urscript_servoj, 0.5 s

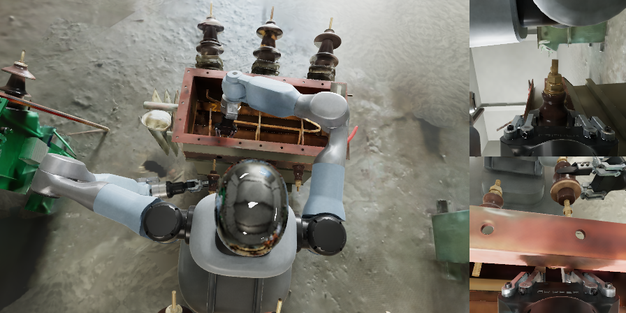R joints -145 -84 99 72 33 37 -74, 349 100 572, -51 15 -85, 1 99 17, 24. L joints 149 17 -44 -111 60 4 -66, 191 113 588, 23 -97 -1, 5 2 -100, 41. Camera -42 33 1701, 30 1 -95, 7 -100 2
servoj([-2.5248, -1.4660, 1.7292, 1.2539, 0.5732, 0.6418, -1.2995]) # right
rq_move(196) # right
servoj([2.6036, 0.2961, -0.7602, -1.9310, 1.0403, 0.0680, -1.1525]) # left
rq_move(155) # left

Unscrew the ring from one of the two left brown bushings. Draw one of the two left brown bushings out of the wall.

servoj([-2.4978, -1.4147, 1.7377, 1.3362, 0.4633, 0.5952, -1.2447]) # right
rq_move(255) # right
servoj([2.5604, 0.1875, -0.7162, -1.9867, 1.0458, 0.0604, -1.1785]) # left
rq_move(255) # left
